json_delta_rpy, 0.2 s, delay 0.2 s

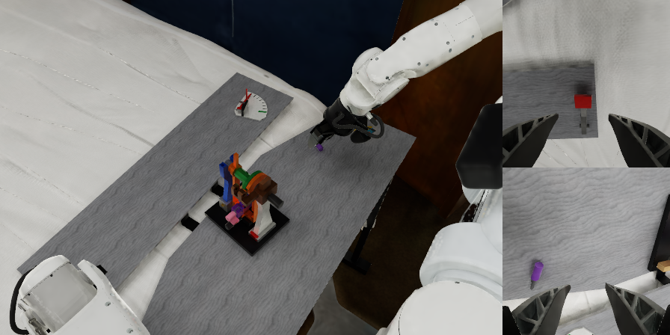R 386 -244 244, 37 14 -92, 21 95 23, 45. L 575 388 246, 49 -5 -87, 10 100 0, 55. Camera 108 450 1038, 36 -52 -78, -82 -57 0

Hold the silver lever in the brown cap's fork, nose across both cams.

{"right": {"position": {"x": 2.3, "y": -20.6, "z": -11.5}, "rotation": {"roll": -2.8, "pitch": 5.4, "yaw": -8.0}, "grip": 0.56}, "left": {"position": {"x": 0.8, "y": 0.1, "z": 0.2}, "grip": 0.69}}
